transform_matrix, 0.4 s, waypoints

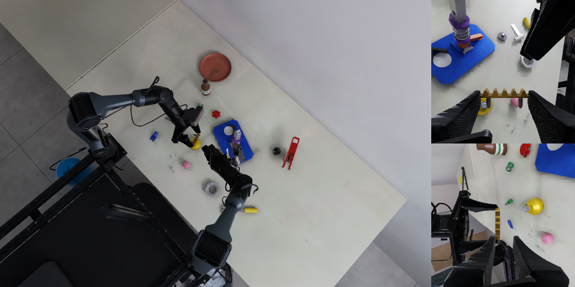R 281 -18 176, 5 86 -50, -12 -49 -86, 25. L 283 63 158, 1 -65 -76, -87 -38 31, 66. Camera 105 -255 1337, 18 20 -96, 73 -68 0
right matrix: 0.991 -0.121 0.050 0.281 -0.103 -0.492 0.864 -0.018 -0.080 -0.862 -0.500 0.176; gripper: 0.025
left matrix: 0.492 -0.871 0.014 0.283 -0.660 -0.383 -0.646 0.063 0.568 0.308 -0.763 0.158; gripper: 0.066

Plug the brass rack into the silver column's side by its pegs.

right matrix: 0.991 -0.131 0.021 0.279 -0.078 -0.449 0.890 0.035 -0.107 -0.884 -0.455 0.157; gripper: 0.024
left gripper: 0.025
